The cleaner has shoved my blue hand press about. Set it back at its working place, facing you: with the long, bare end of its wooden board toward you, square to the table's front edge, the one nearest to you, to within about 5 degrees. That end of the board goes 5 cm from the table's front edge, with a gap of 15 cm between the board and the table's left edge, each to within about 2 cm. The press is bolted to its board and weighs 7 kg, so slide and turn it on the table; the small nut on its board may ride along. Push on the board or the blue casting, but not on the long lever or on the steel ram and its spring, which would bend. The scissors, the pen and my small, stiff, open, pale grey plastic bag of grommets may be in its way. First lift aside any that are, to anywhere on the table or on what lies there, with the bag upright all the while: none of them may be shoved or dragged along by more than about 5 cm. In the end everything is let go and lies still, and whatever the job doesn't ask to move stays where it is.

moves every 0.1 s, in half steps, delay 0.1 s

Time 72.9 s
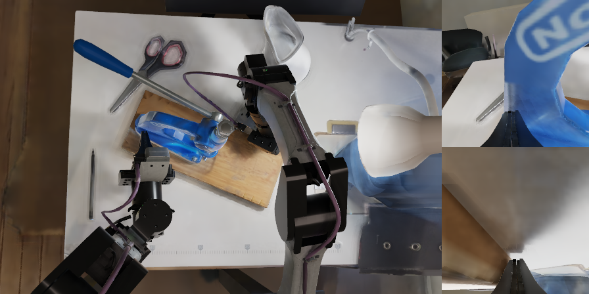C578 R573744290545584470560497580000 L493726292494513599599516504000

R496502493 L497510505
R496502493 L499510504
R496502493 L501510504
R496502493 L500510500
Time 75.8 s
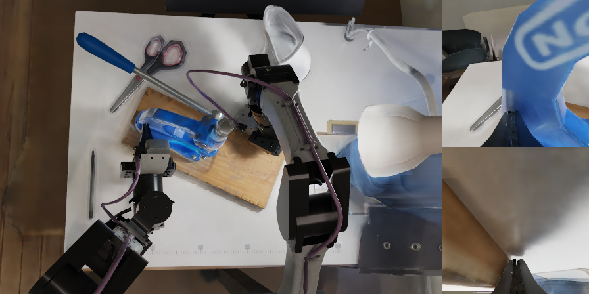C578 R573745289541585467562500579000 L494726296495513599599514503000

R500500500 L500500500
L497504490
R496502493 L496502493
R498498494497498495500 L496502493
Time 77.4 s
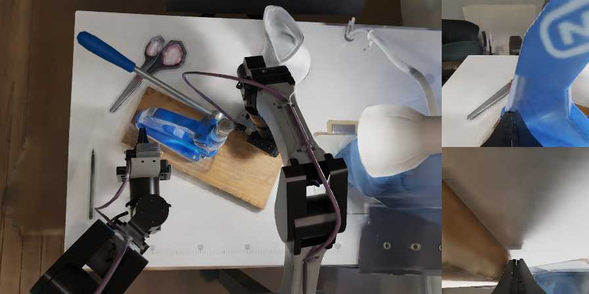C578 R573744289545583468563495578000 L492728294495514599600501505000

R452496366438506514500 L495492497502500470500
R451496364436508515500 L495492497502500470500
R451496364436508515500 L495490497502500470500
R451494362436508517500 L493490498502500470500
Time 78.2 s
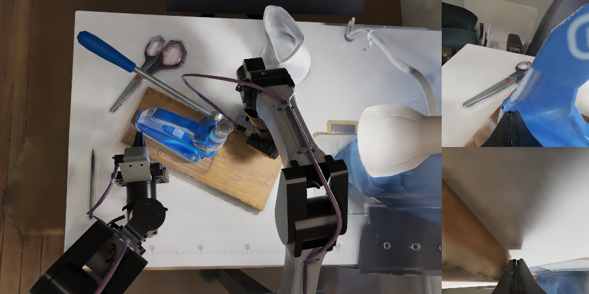C578 R573744288545583469563494577000 L491730292496515599598482507000

R449494362434510517500 L494486502503500481500
R449494362434510517500 L494486502504500484500
R449494362434510517500 L495488503503502489500
R451494362434510517500 L495486503502502491500
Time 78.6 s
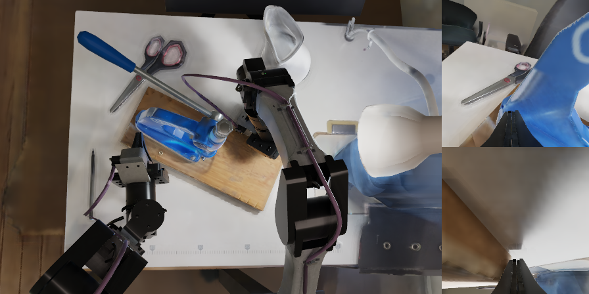C578 R573744288545583469563494577000 L491730292496514599597476507000

R449494362434510517500 L495488503502502493500
R449494362434510517500 L497488503502502493500
R449494362434510517500 L499488502503500495500
R449494362434510517500 L501486502
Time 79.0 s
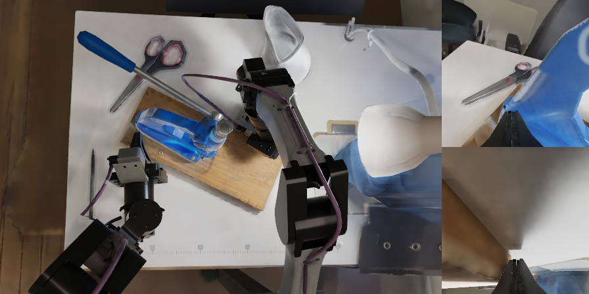C578 R573744288545583469563494577000 L490730292497515599597475507000

R449494362434510517500 L501488502
R449494362434510517500 L501494502
R449494362434510517500
R449494362434510517500
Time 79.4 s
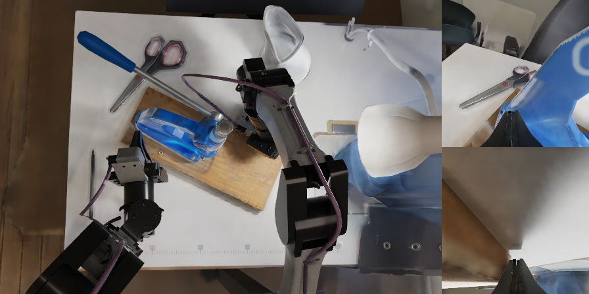C578 R573744288545583469563494577000 L490728292497513599596473506000

R449494362434510517500
R500500500500500500500 L500500500
hold
R497500495
R496502491
R498504492494498502500 L503502503500502506500
R502504493492496502500 L504502507499502513500
R508504490488492501500 L507504513496504524500
R513504486486488502500 L511508518496504532500
R512504482484488500500 L513508519494506533500
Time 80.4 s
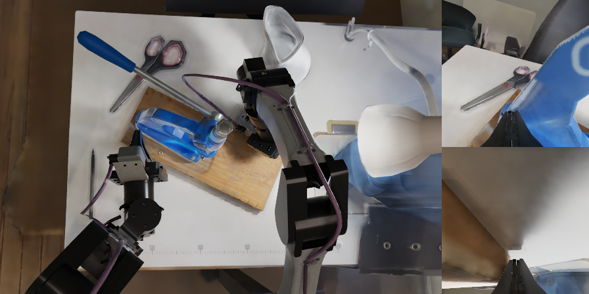C578 R573744288545584469563495578000 L490728293497513599597476506000

R513504478484490500500 L513510517494506531500
R503504456476494502500 L515504517497506521500
R493504434468498504500 L520494520501508510500
R485502411457500509500 L527482522507510502500
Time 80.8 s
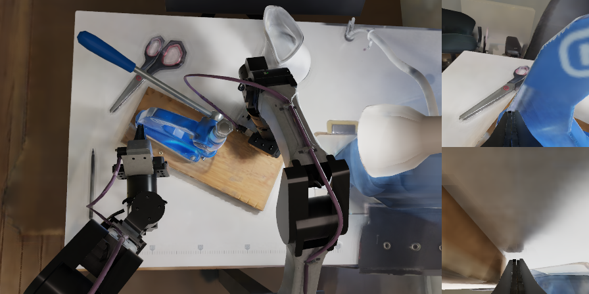C578 R573744289544584469561497579000 L492727296497513599599487504000

R478498392448504514500 L528474521508512498500
R474492379441504513500 L528470521509514496500
R468486366436504515500 L534462526512516491500
R469484361434506517500 L537460530511522489500
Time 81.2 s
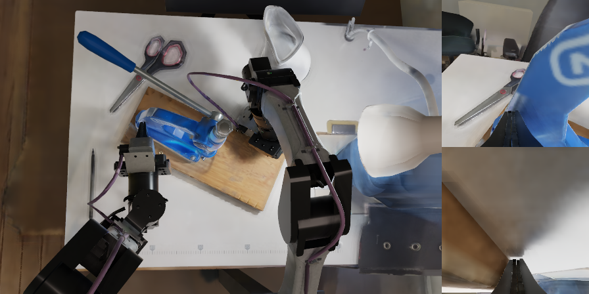C578 R573745288541585468563499577000 L493727296498513599599487503000

R466482356435510519500 L538456533511526489500
R466482358435508519500 L540458533511526489500
R464480356433510520500 L540456533511528489500
R462476355433512522500 L542454532511528487500
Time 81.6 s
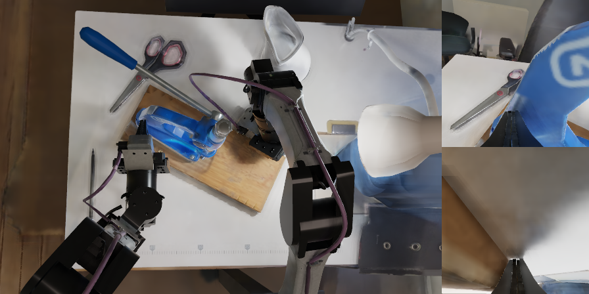C578 R573745286538586467565500576000 L493727298502513599599486500000

R461476359433510522500 L541454530511526489500
R461476361435508519500 L541456529513522488500
R459474360435510519500 L543454528513524488500
R459472362435508519500 L542454526513522488500
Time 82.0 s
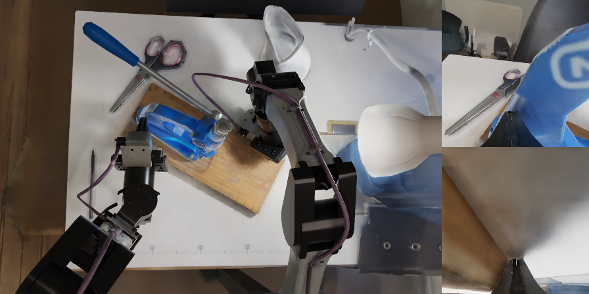C578 R573746285536587465566503575000 L493726299506514599599485496000

R456472358435512521500 L543452530513526486500
R457472362435510521500 L543452528513524488500
R458472364437510521500 L542452526513522488500
R455468363435510521500 L544452526513524486500
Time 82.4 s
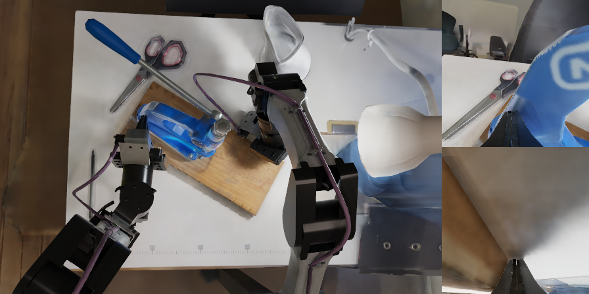C578 R573746284533587464567505574000 L493726300510514599598484492000

R456468365437510521500 L544452526513524488500
R454468359436512523500 L546452527513526486500
R455468363438510523500 L546452525513524486500
R452466360436512525500 L548452525513526486500
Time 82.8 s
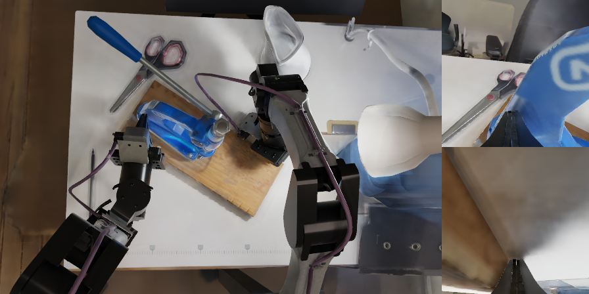C578 R572746282531587462568507573000 L494726301513514598598483489000

R452464366438510523500 L547452523513524488500
R500500500500500500500 L500500500500500500500
R500500500
R502502508
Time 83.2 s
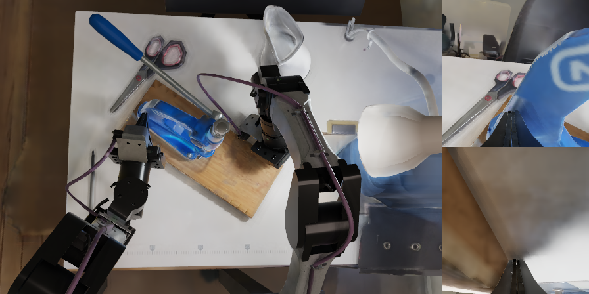C578 R572746281529587461569508572000 L494726301515514598598482487000

R501504502
R501500504499502496500 L501500498501502502500
R499498504500504492500 L498500494500502506500
R500494506503508481500 L498508492497502511500
R502490508507512473500 L497516490496504518500
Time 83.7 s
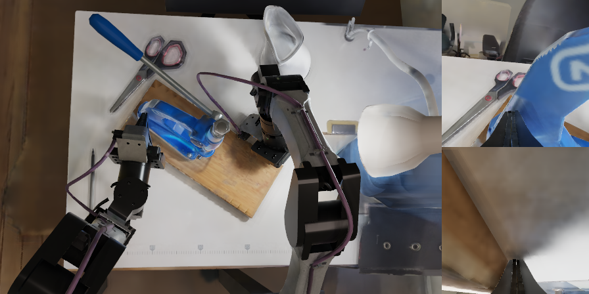C578 R573746281530587460570508571000 L494726301515514598598483487000

R500490506507510473500 L498520494497504519500
R495488503506508476500 L500524494495504520500
R484488488498506486500 L506516500498504515500
R476488471491506496500 L512510505498506509500
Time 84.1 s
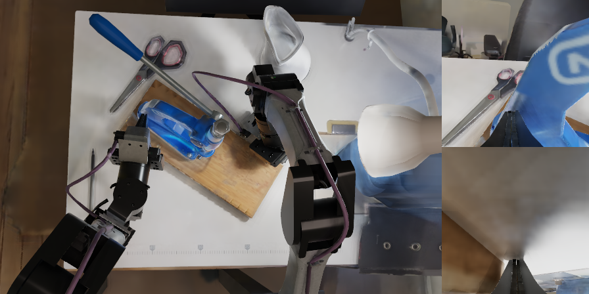C578 R574746282537584461574499568000 L493726301515515598598488486000

R464482450479506508500 L520496511503508503500
R454480427469508515500 L527484516506510498500
R448474412461510519500 L529478515508512498500
R440470398453510525500 L534470518511516495500
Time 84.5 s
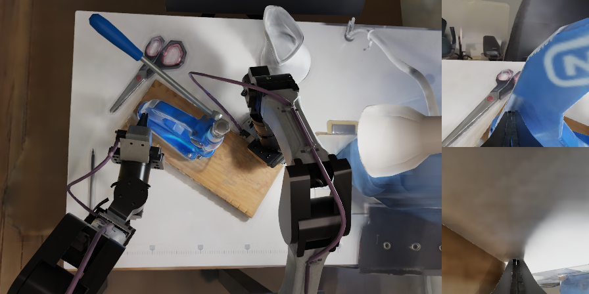C578 R574746281540583460576495565000 L494726301516515598598489486000

R437468395451510527500 L536468519508518492500
R434466391452512529500 L539464521508522490500
R433466387450514532500 L541462522507526486500
R429464382451516534500 L542460524504528484500
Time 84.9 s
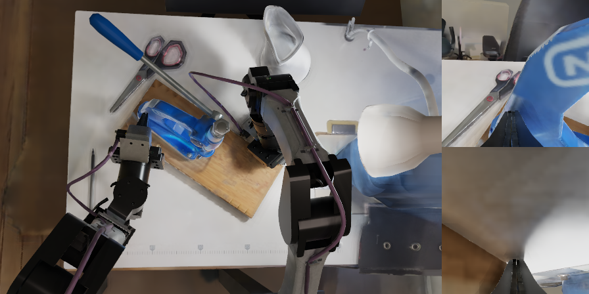C578 R573746281539583460577495564000 L494726302517515597598489485000

R427462381450516536500 L544460524504530482500
R425462379448518539500 L545458523503530481500
R424460377448518539500 L547458523503530481500
R422458378447516541500 L549456520503530481500
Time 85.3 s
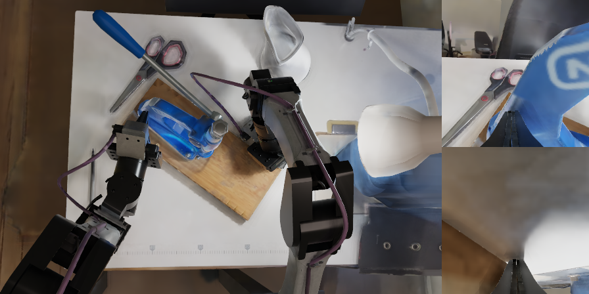C578 R573746278536583458579496561000 L494726303523517596597484479000

R423460382448516539500 L549456520506528482500
R422458384449514541500 L549456520506528482500
R421456382449516541500 L551454520506530482500
R422456384449514541500 L551454520508526483500
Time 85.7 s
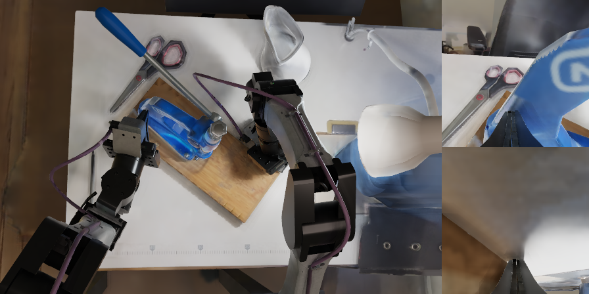C578 R572746276532584456581499558000 L494726303528519594595480476000

R420456385449514541500 L552454517506528484500
R417454383449514542500 L552454517506528482500
R418454387449512541500 L550454518506526484500
R418454385449512542500 L552454517506528484500
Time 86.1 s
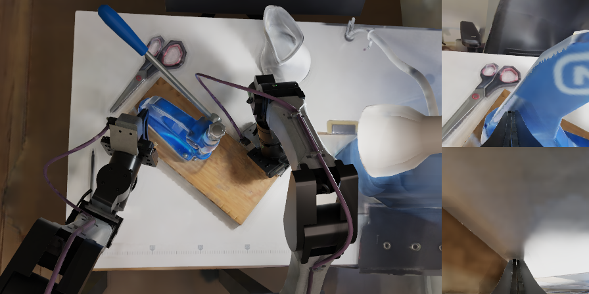C578 R571746274528584453583503556000 L494726304532521592593475473000

R416452386449512542500 L552454517506530484500
R417452390451512542500 L552454517506528484500
R416452388451512542500 L554456515506528484500
R415452390452510544500 L556456514506530484500
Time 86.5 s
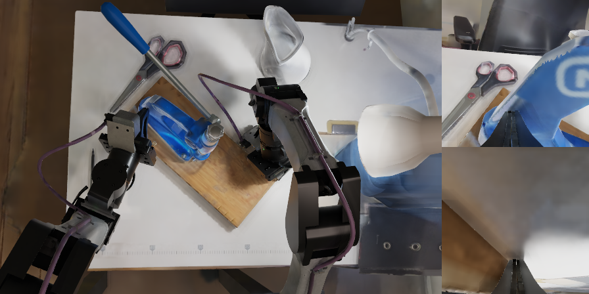C578 R570746272524584451585506553000 L494726304536522590591472470000

R413450389452512546500 L556456514504532482500
R416450392452508544500 L555456512506530484500
R416450394453510541500 L556458510504530484500
R500500500500500500500 L500500500500500500500
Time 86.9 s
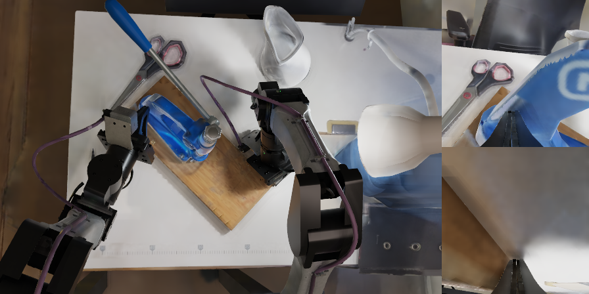C578 R568746269518584449585512551000 L495727305540523588589467468000

R500500500 L500500500500500500500
hold
R495500497 L504498499
R496496499503498505500 L501500496499502502500
R499492502508496508500 L498500494497502505500
R492490510520490513500 L494508493494502510500
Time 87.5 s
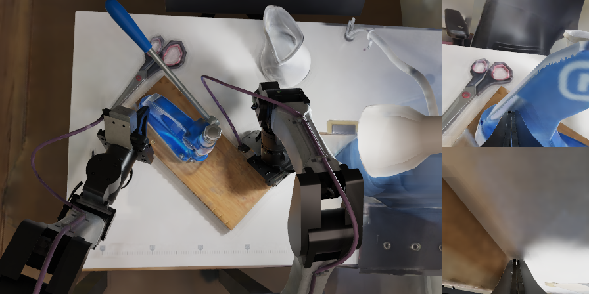C578 R568746268518584449585513551000 L495727305541524588589467468000

R484488517529484517500 L492516494493502514500
R478486525534484520500 L490528494490504517500
R471484530537484523500 L491534496489504520500
R467482523528490521500 L496524501491504515500
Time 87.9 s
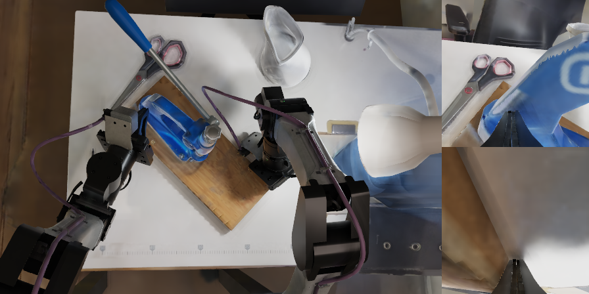C578 R569746268519588456581511557000 L494727304541527587589469468000

R462482514520494520500 L503512505497506511500
R452476490504498524500 L519490509503510503500
R441472466493502527500 L534476512508514498500
R431464444482504532500 L544468509509518496500
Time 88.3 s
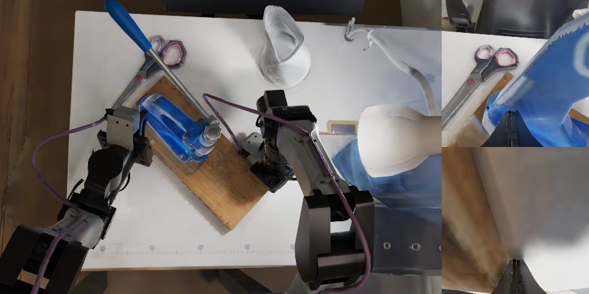C578 R569746269518591463579509561000 L494730304541532586590472467000

R421458422470506537500 L549468506511522495500
R417456412469508537500 L549466506508524492500
R413454405467512540500 L553462507505528488500
R406452405470514543500 L554462508500532485500
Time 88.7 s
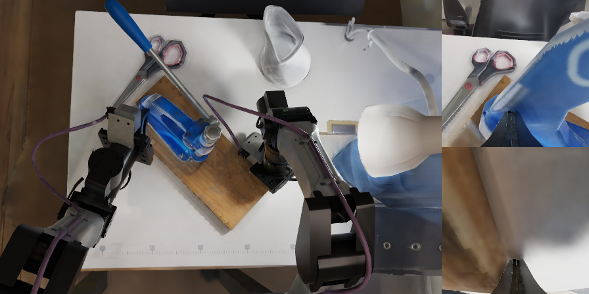C578 R569746269518592464579509561000 L495730305542532585590472466000

R404452401470518543500 L556464510493534483500
R404454403470518543500 L556466510491534482500
R405454407472518543500 L558466507489534480500
R406456411473518540500 L557470505488534478500
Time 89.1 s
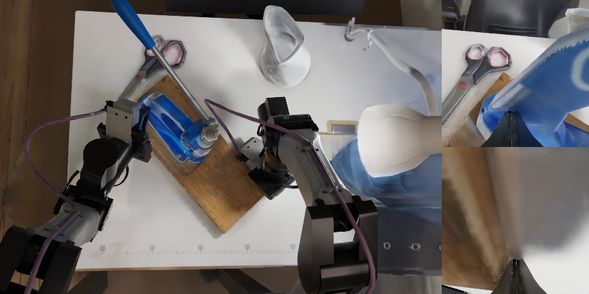C578 R567746265512593464581512557000 L495730306547535581587467464000

R407456413475520540500 L557472504486534479500
R408456417475520540500 L556474502486534479500
R406456417476520542500 L556476500486534479500
R406458419476518542500 L555478498486534479500
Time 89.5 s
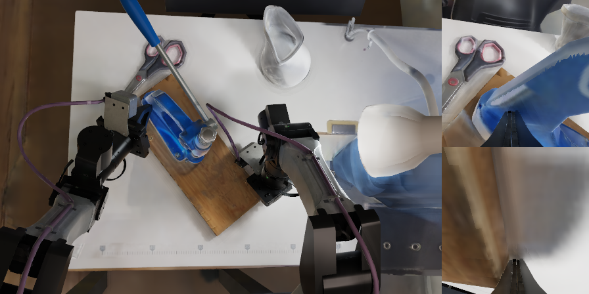C578 R564746261506593465584514552000 L496730307555539574582457462000

R404458420478518541500 L555480498486534479500
R405458422478518541500 L555480496487532481500
R403458422478518541500 L557482495487532481500
R401458425476518542500 L557484495487532481500
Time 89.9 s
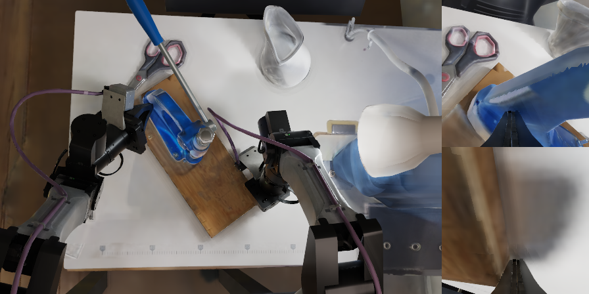C578 R562746259502594466587515547000 L497730307561542567577449462000

R402458427478518543500 L556486493487534481500
R401458429478520543500 L558488493486534479500
R399458430481520544500 L558490491484534479500
R400458434481520544500 L559490488484532479500
